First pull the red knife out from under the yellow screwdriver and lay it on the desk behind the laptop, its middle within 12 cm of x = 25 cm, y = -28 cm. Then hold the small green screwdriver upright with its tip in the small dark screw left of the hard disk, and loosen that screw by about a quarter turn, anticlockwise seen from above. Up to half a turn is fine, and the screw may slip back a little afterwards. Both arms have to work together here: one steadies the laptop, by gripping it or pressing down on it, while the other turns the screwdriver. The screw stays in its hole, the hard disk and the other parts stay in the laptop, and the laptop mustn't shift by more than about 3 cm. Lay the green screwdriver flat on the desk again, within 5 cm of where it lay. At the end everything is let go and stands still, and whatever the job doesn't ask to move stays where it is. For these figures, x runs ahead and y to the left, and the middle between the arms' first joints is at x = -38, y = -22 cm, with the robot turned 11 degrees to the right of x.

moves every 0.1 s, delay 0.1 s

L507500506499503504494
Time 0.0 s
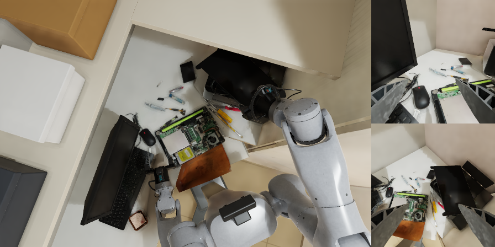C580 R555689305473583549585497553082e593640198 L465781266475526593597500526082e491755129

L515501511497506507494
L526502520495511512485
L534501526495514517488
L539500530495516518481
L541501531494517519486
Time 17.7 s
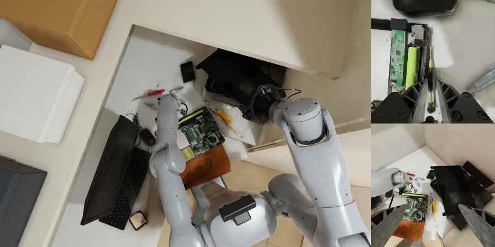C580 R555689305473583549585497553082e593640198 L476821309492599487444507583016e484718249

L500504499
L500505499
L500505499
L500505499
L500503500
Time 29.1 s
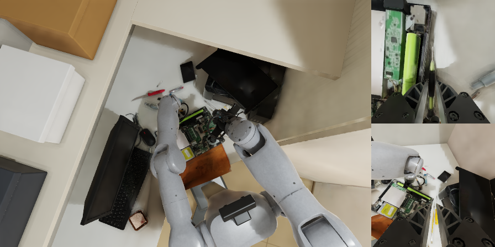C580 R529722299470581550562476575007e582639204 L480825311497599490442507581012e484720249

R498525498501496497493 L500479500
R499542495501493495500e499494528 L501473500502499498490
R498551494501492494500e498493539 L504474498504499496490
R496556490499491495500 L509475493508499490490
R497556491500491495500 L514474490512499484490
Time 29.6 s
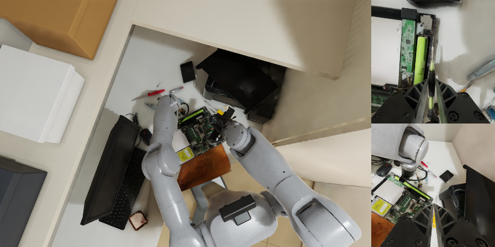C580 R527738299469580551552469580000e579638214 L482816310502600494442506581012e476708247

R499557491500492494500e477505545 L516473486514499481490
R500557491500491493500e477509551 L518473486514499481490
R497557489499491494500 L519475485514498481490
R499557490500492494500 L519477486514498481490
R499557491501491493500e466527546 L518481484514499481490
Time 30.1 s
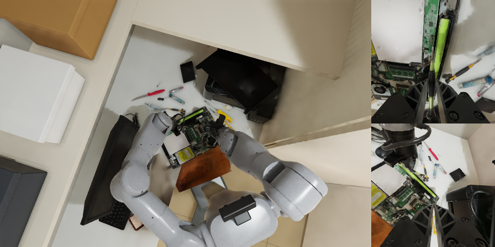C580 R525764296468581550536462585000e565643234 L492804303534592519443504582012e453696231

R500557492501491493500e470532549 L517485485515499481490
R498557490499492495500 L517491484514498481490
R500557491500492494500 L518496483513498481490
R500557492501491493500e470547532 L518500483513499481490
R499557491501491493500e477549533 L518504483513498481490e487534477
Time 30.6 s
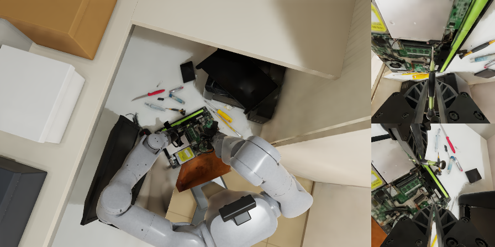C580 R523790294468582548517455588000e547660252 L502797296562567542444501583012e440702215

R499556491500492495500 L515507485511498483490e492534482
R499555491501492495500 L513508486510498485490
R500544493501493495500e490541519 L506508493506499491490
R500533493500494496500e502531522 L501510496502499496490
R501517498 L499508501
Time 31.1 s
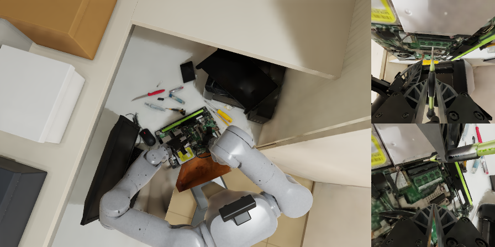C580 R522814291468583546500451587000e538682263 L509800290575541552443500582012e437716209

R502507499 L500510500
R501501501e509502511 L499506501
Re509501510 L499502502
L499500502
hold
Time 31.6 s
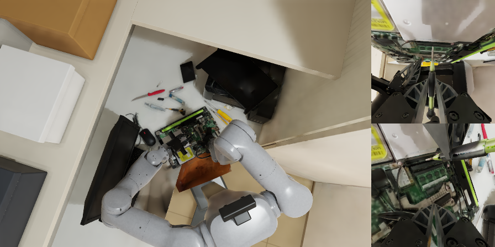C580 R522817290469583546499452588000e541685268 L509803289575541553442500582012e437718209

L499500502
L499500502
hold
hold
hold
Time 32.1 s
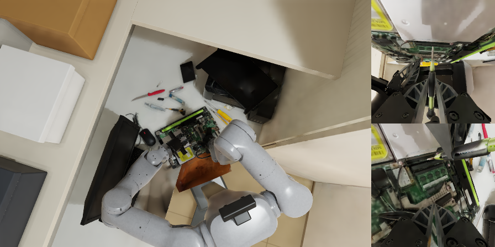C580 R522817290469583546499452588000e541685268 L509803290575540553442500581012e437718209

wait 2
R500501500
hold
R500501500e514503515
R500502500e518504520
R500503500
R500502500
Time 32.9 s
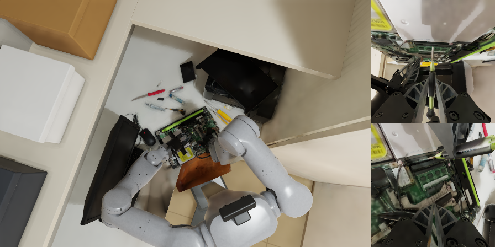C580 R522818290469583546500452588000e545686272 L509803290574540553442500581012e437718209

R500501500e512504512
R500502500e514505514
R500502500
R500500500
hold
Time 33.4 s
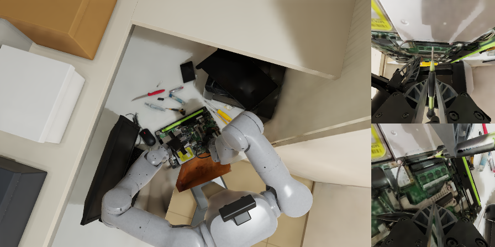C580 R522818291469583546500452588000e548688276 L509803290574540553442500581012e437718209

hold
hold
R500501500
hold
hold
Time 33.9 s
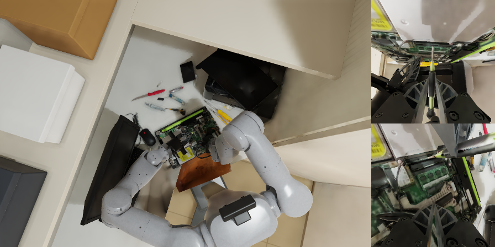C580 R522818291469583546499452587000e549688276 L509803290574540553442500581012e437718209

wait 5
L500500500500500500506
L500503500
L500505500499500501500
L500506499
L498506498498500504500
L497507498496500506500
